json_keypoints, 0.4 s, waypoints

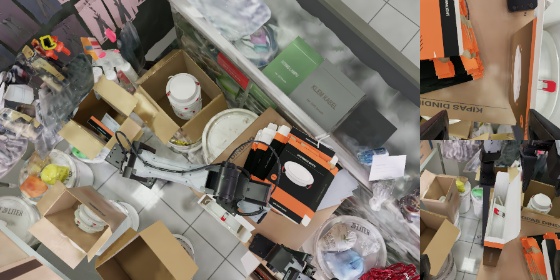R -9 -241 315, 2 89 -46, 100 2 7, 98. L 98 -74 247, -2 -28 -96, -99 11 -1, 63. Camera 53 2 1219, 15 9 -98, 52 -85 0
{"right": {"points": [-11.2, -347.6, 370.5, -68.1, -242.6, 310.4, 49.4, -240.1, 319.2]}, "left": {"points": [100.7, -40.5, 362.4, 56.4, -69.3, 246.9, 139.1, -78.6, 247.5]}}

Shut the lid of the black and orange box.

{"right": {"points": [-11.1, -347.7, 370.4, -68.2, -242.7, 310.3, 49.6, -240.2, 319.0]}, "left": {"points": [112.3, -43.8, 343.3, 66.9, -63.1, 226.1, 149.7, -76.3, 226.2]}}
